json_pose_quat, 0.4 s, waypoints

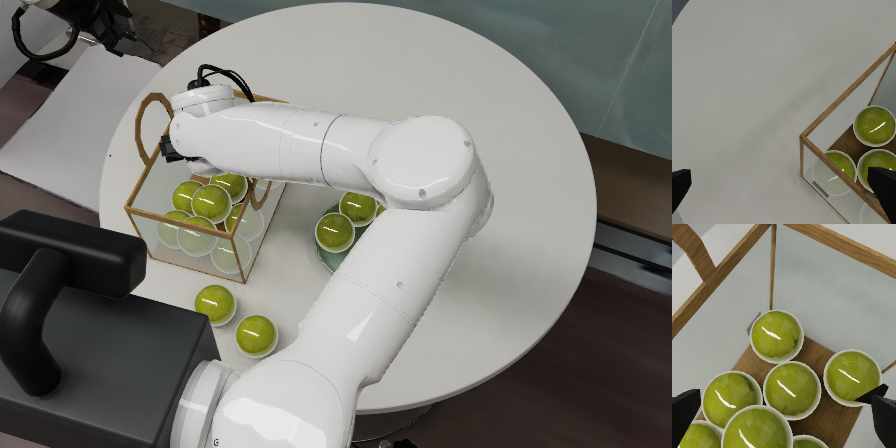R 477 83 214, 50 29 -82, 51 -86 0, 88. L 582 239 307, 42 -42 -81, -71 -70 0, 87. Camera -200 -302 1165, 52 14 -84, 27 -96 1
{"right": {"position": [0.477, 0.083, 0.214], "rotation": [0.078, -0.919, -0.252, -0.294], "gripper": 0.088}, "left": {"position": [0.582, 0.239, 0.307], "rotation": [0.117, 0.877, -0.367, 0.286], "gripper": 0.087}}

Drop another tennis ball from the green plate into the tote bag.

{"right": {"position": [0.474, 0.050, 0.241], "rotation": [0.061, -0.935, -0.226, -0.266]}, "left": {"rotation": [0.118, 0.877, -0.367, 0.286], "gripper": 0.088}}
